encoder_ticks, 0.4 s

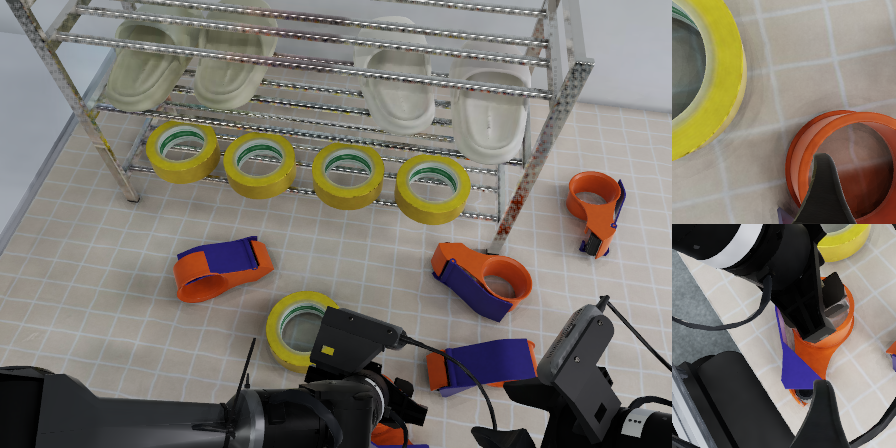R joints 15 54 -50 33 68 -46, 165 -138 231, 25 60 -76, 85 -52 -13, 55. L joints -70 96 -62 30 46 -77, 211 -10 90, 41 -13 -90, -19 -98 5, 51. Camera 13 2 768, 54 10 -84, 18 -98 0
2216,2657,1479,2428,2817,1521,55,1256,3142,1337,2395,2576,1177,51

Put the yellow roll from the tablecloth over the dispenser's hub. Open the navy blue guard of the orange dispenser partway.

2526,2916,1412,2319,2735,1650,55,1412,3011,1487,2475,2564,1133,53
